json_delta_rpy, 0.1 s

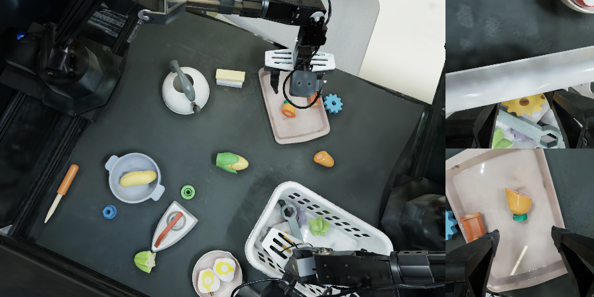R -172 48 63, 32 14 -94, 32 -95 -3, 57. L 193 171 42, 10 -12 -99, -23 -97 9, 47. Camera 151 0 756, -17 -7 -98, -40 92 1

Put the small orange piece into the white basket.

{"right": {"grip": 0.93}, "left": {"position": {"x": 0.1, "y": -0.2, "z": 0.5}, "grip": 0.98}}
